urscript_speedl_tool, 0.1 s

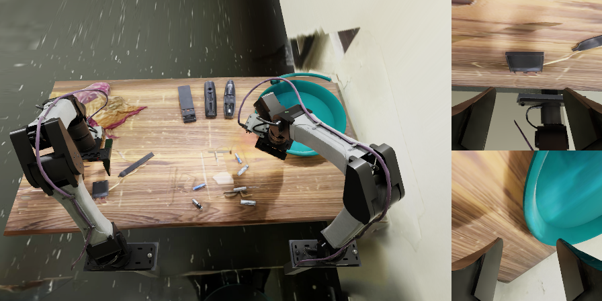R 213 764 456, 13 92 37, 42 -39 82, 65. L -417 816 370, 5 96 -28, 98 0 18, 81. Camera 876, 2 87 49, 100 -2 0

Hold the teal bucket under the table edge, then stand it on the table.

speedl(in_tool([-0.002, -0.008, 0.025, 0.00, -0.05, -0.02]), a=5) # right
rq_move(69) # right
speedl(in_tool([0.000, -0.003, 0.005, 0.00, -0.02, 0.04]), a=5) # left
rq_move(18) # left
